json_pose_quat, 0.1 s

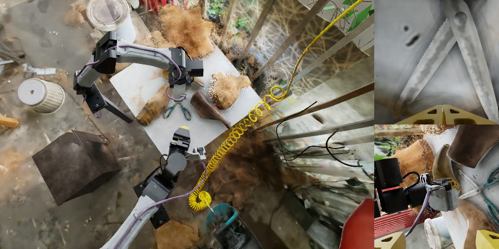R 281 -139 196, 67 60 -43, -32 -28 -90, 50. L 397 86 35, -1 -3 -100, -86 50 -1, 0. Camera 236 -235 912, 10 16 -98, 85 -53 0
{"right": {"position": [0.281, -0.139, 0.196], "rotation": [0.489, -0.771, 0.345, -0.218], "gripper": 0.050}, "left": {"position": [0.397, 0.086, 0.035], "rotation": [0.010, 0.498, -0.867, 0.010], "gripper": 0.000}}

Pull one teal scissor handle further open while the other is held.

{"right": {"position": [0.281, -0.139, 0.195], "rotation": [0.489, -0.771, 0.344, -0.219]}, "left": {"position": [0.396, 0.100, 0.023], "rotation": [0.005, 0.479, -0.878, -0.007]}}
